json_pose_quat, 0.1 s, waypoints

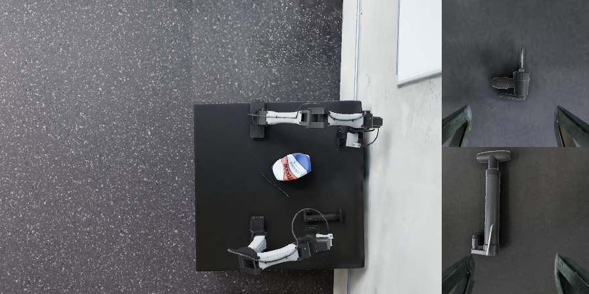R 277 -265 161, 45 4 -89, 9 -100 0, 70. L 448 217 67, -9 -42 -90, -99 11 5, 75. Camera -175 213 2014, -1 -3 -100, 100 0 -1
{"right": {"position": [0.277, -0.265, 0.161], "rotation": [0.012, -0.971, -0.043, -0.233], "gripper": 0.070}, "left": {"position": [0.448, 0.217, 0.067], "rotation": [0.179, 0.654, -0.723, 0.131], "gripper": 0.075}}

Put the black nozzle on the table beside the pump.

{"right": {"rotation": [0.013, -0.972, -0.041, -0.232]}, "left": {"position": [0.443, 0.187, 0.027], "rotation": [0.169, 0.654, -0.723, 0.146], "gripper": 0.077}}
